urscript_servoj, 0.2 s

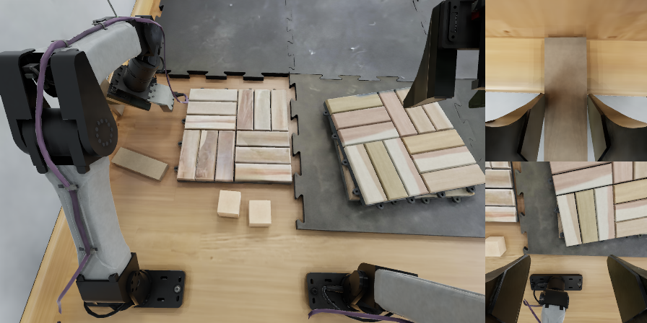R joints -11 84 109 -88 -5 -9, 267 -271 310, 46 0 -89, 0 -100 0, 87. L joints 0 135 111 -62 -37 93, 468 363 74, 4 60 -80, -100 4 -3, 47. Camera 58 3 560, 40 1 -92, 1 -100 -1
servoj([-0.1858, 1.4707, 1.9090, -1.5345, -0.0886, -0.1657]) # right
rq_move(0) # right
servoj([0.0034, 2.3562, 1.9356, -1.0895, -0.6479, 1.6202]) # left
rq_move(118) # left

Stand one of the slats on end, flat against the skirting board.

servoj([0.0091, 2.3646, 1.9462, -1.1196, -0.6654, 1.6174]) # left
rq_move(249) # left
